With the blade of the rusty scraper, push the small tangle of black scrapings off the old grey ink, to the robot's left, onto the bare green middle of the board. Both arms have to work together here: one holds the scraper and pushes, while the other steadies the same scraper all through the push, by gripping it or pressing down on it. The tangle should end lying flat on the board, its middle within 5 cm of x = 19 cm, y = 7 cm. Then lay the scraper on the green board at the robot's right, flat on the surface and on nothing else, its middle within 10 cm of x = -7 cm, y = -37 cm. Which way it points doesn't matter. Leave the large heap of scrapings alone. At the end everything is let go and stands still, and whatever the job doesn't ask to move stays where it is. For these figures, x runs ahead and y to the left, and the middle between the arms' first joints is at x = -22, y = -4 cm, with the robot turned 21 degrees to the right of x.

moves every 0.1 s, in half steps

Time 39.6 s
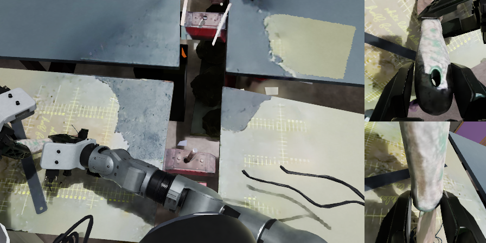C569 R424640297410529531520463591025e507618262 L421625289508600502575496434037e440581248

R490510479501496494490 L489502487488500516490
R494510482 L492502492494500509490
R495510485 L495500497
R497510487 L496500499
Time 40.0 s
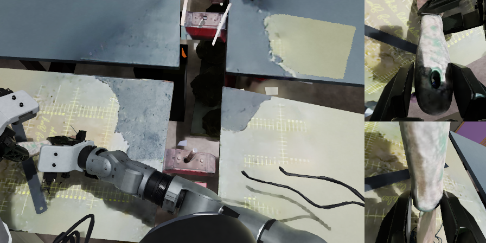C569 R423640296410530531519462591025e507618262 L420625288503600498575496434037e441581248

R497510487 L496500499
R497510487
R497510487
R497508487
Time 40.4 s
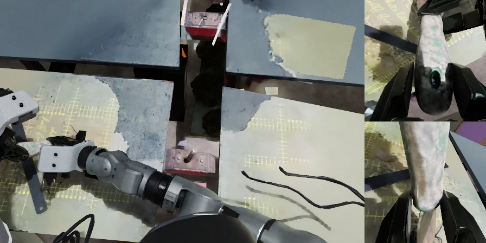C569 R423641296410530531519462591025e506618262 L420626288503600498575496434037e441581248

R497508487
R497508487
R497508487
R497508487
R497510487
R497508487
R502506492496498499540
R509502498496498499540
R518492500498498500539 L494500501
R528472513505502503519 L481500504504496509490
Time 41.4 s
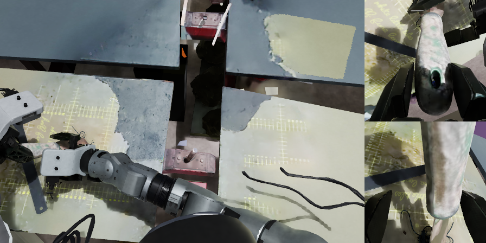C569 R424643293409533526514466593065e508620261 L423625288507600496573492433037e441580249

R559460522507506504505 L479500503504496509490
R580448527507508504500 L481500504504496507490
R605436541507514506500 L483500504504496507490
R618432550505516505500 L486500505504498507490
